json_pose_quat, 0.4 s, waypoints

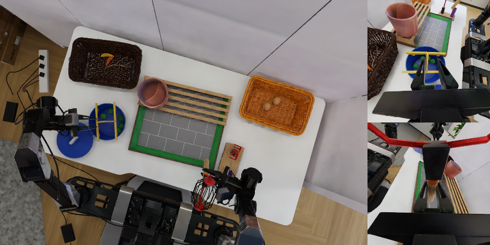R 270 -162 186, 12 98 -18, 88 -2 48, 19. L 339 321 174, 25 -85 -46, -94 -33 9, 31. Camera 395 -37 1415, 3 1 -100, 27 -96 0
{"right": {"position": [0.270, -0.162, 0.186], "rotation": [0.288, -0.427, -0.639, -0.571], "gripper": 0.019}, "left": {"position": [0.339, 0.321, 0.174], "rotation": [0.331, 0.710, -0.476, 0.399], "gripper": 0.031}}

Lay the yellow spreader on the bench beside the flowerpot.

{"right": {"position": [0.267, -0.202, 0.191], "rotation": [0.323, -0.494, -0.596, -0.545], "gripper": 0.000}, "left": {"position": [0.338, 0.343, 0.153], "rotation": [0.307, 0.690, -0.492, 0.433], "gripper": 0.030}}
